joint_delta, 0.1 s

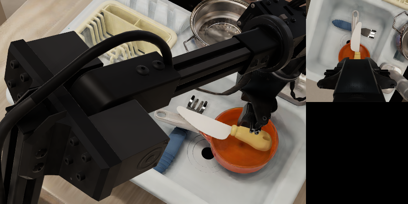R joints -21 21 1 11 76 -134, 332 -102 117, -9 19 -98, 94 33 -2, 34. Camera 14 -158 622, 44 27 -85, 53 -85 0

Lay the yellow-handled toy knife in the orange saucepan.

R495496500499504508501
